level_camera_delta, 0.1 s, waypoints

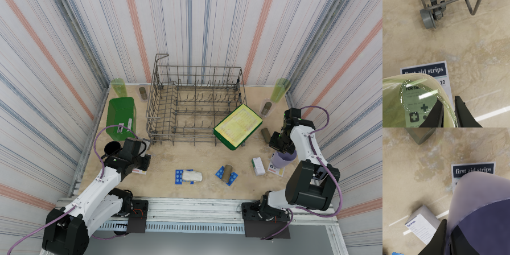R 393 835 410, 7 99 12, 86 0 -52, 4. L -219 875 384, 17 85 50, 95 1 -32, 11. Camera 952, 0 84 54, 100 0 0

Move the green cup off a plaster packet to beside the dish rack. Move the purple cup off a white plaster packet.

R502503506502500499496 L503497506503500498489
